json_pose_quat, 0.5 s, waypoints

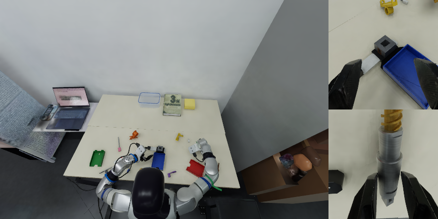R 353 -302 46, 21 -15 -97, 92 36 15, 24. L 295 66 113, 55 -67 -50, -77 -64 -1, 59. Camera -48 -63 1021, 62 3 -79, 2 -100 -2
{"right": {"position": [0.353, -0.302, 0.046], "rotation": [0.131, 0.566, 0.814, 0.001], "gripper": 0.024}, "left": {"position": [0.295, 0.066, 0.113], "rotation": [0.211, 0.782, -0.371, 0.453], "gripper": 0.059}}

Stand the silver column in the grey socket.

{"right": {"position": [0.357, -0.197, 0.118], "rotation": [-0.035, 0.662, 0.709, 0.239], "gripper": 0.000}, "left": {"rotation": [0.210, 0.782, -0.371, 0.454], "gripper": 0.060}}
